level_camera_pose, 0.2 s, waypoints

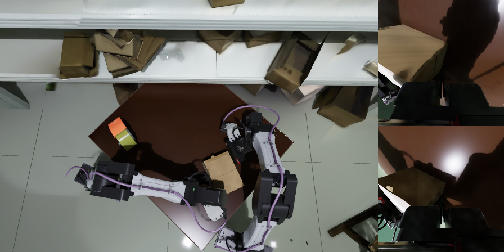R 171 1020 160, -48 87 -11, 72 46 52, 0. L 73 1024 75, 42 90 14, -74 42 -53, 0. Camera 1039, 0 96 29, 100 0 0
R543755290452587489572546552000 L518756269542590514426542447000

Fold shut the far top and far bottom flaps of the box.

R541753289455587480565547560000 L520753269541589521434545440000
